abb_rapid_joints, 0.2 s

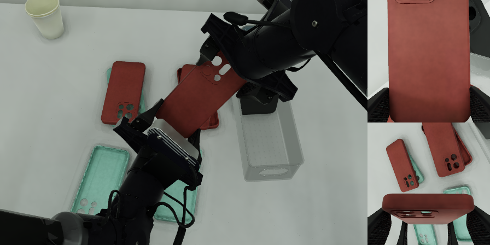R joints 28 100 -90 15 58 47, 371 -60 238, 30 40 -86, -34 -80 -49, 72. L joints -64 108 -44 -57 -60 57, 331 8 155, 94 -26 -22, -34 -80 -49, 72. Camera 20 -28 691, 50 4 -86, 8 -100 0
T_ROB_R: MoveAbsJ [27.5,100.4,-89.6,15.3,58.1,47.0], vmax, fine, tool0;
T_ROB_R: g_MoveTo 71.9;
T_ROB_L: MoveAbsJ [-63.7,108.5,-43.6,-57.4,-60.2,57.0], vmax, fine, tool0;
T_ROB_L: g_MoveTo 71.9;

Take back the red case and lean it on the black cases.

T_ROB_R: MoveAbsJ [27.5,100.4,-89.8,15.3,58.3,47.1], vmax, fine, tool0;
T_ROB_R: g_MoveTo 63.1;
T_ROB_L: MoveAbsJ [-63.8,108.5,-43.6,-57.4,-60.3,57.0], vmax, fine, tool0;
T_ROB_L: g_MoveTo 99.8;
